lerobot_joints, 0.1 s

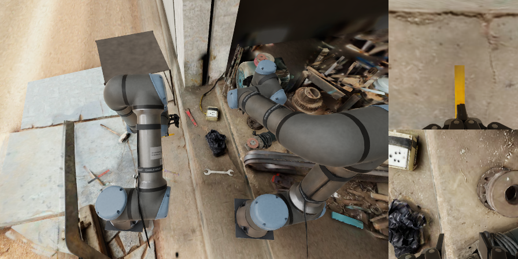R joints -75 -101 -114 -54 90 8, 518 -277 190, 0 0 -100, 12 -99 0, 45. L joints -84 -148 -111 -11 90 79, 548 200 -157, 0 0 -100, -96 -29 0, 0. Camera -121 -10 1073, 50 1 -87, 5 -100 2
{"right_j1.pos": -74.6, "right_j2.pos": -101.3, "right_j3.pos": -114.5, "right_j4.pos": -54.5, "right_j5.pos": 90.2, "right_j6.pos": 8.0, "right_grip.pos": 51, "left_j1.pos": -84.2, "left_j2.pos": -148.0, "left_j3.pos": -110.6, "left_j4.pos": -11.4, "left_j5.pos": 90.3, "left_j6.pos": 78.6, "left_grip.pos": 0}

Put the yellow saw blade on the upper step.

{"right_j1.pos": -74.6, "right_j2.pos": -101.3, "right_j3.pos": -114.5, "right_j4.pos": -54.5, "right_j5.pos": 90.2, "right_j6.pos": 8.0, "right_grip.pos": 50, "left_j1.pos": -84.2, "left_j2.pos": -148.0, "left_j3.pos": -110.6, "left_j4.pos": -11.4, "left_j5.pos": 90.3, "left_j6.pos": 78.6, "left_grip.pos": 32}
